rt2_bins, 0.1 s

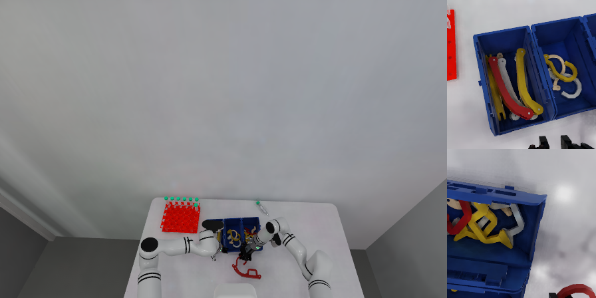R 359 -42 72, -9 43 -90, -98 -20 0, 10. L 373 61 110, 22 -13 -97, -18 -98 9, 21. Camera -58 28 1317, 68 1 -73, -1 -100 -2

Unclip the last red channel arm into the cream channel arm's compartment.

0 128 128 128 128 128 128 255 124 123 129 127 127 112 136
